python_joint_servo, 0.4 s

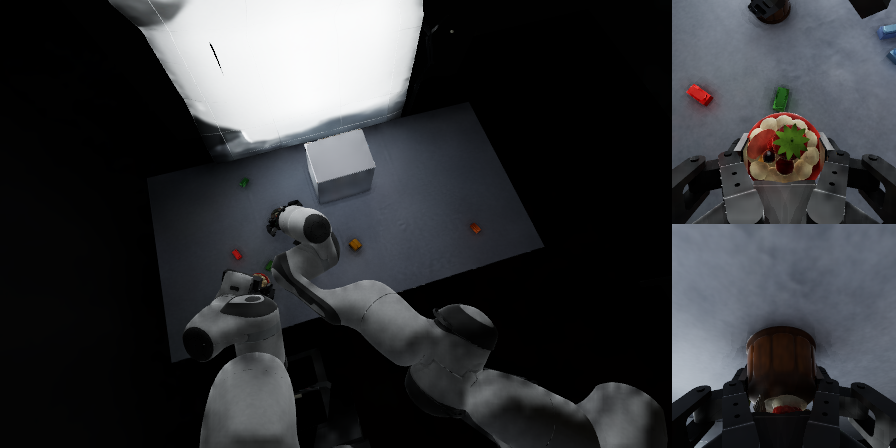R joints 49 77 -26 -53 45 160 114, 752 243 26, 51 31 -80, -54 84 -2, 44. L joints 8 16 1 -136 -73 161 64, 541 342 87, 41 -24 -88, -52 -85 -1, 53. Camera 356 166 1009, 30 -9 -95, -29 -96 0
right.servo_j([0.857, 1.345, -0.458, -0.922, 0.783, 2.793, 1.992])
right.gripper.move(0.044)
left.servo_j([0.143, 0.285, 0.024, -2.368, -1.273, 2.816, 1.123])
left.gripper.move(0.053)

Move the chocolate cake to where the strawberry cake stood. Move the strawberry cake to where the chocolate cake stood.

right.servo_j([0.827, 1.340, -0.437, -0.916, 0.780, 2.770, 1.983])
right.gripper.move(0.004)
left.gripper.move(0.013)
